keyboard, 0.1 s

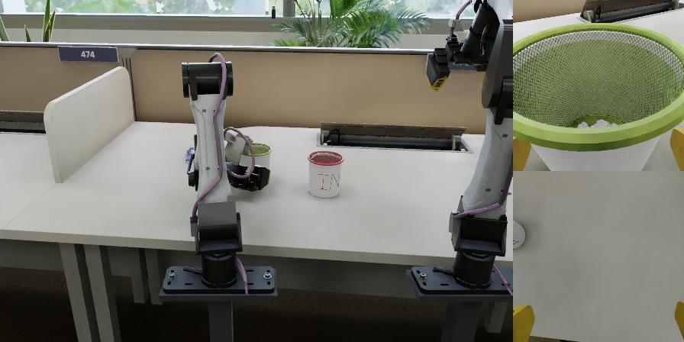R 434 227 977, -2 88 47, 100 1 2, 94. L -17 490 1133, 59 24 77, 79 -1 -61, 94. Camera 536, 0 40 92, 100 0 0

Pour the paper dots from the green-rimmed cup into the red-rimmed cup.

L> d1 f1 w1
